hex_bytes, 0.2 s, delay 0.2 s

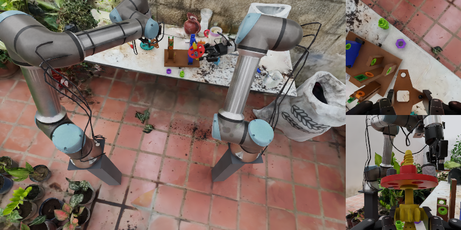R 172 822 874, -94 6 -34, -34 -1 94, 45. L -98 759 909, 16 98 13, -86 20 -46, 49. Camera 944, 2 87 50, 100 -2 0

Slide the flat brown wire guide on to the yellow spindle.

800800800800800800F0E9295F479A87382D924E6C
